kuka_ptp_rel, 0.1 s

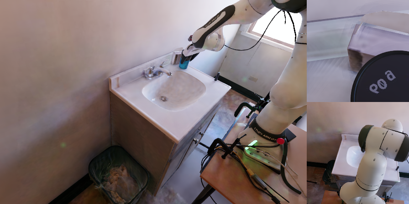R joints -21 19 -1 -128 17 171 17, 587 -255 67, 37 -9 -92, -17 -98 3, 79. Camera 126 742 575, 42 -62 -66, -74 -65 14

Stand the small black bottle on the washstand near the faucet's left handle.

PTP_REL {A1 0.46, A2 -2.74, A3 -0.82, A4 -1.28, A5 -1.14, A6 -1.46, A7 0.92}
GRIP(79.8)
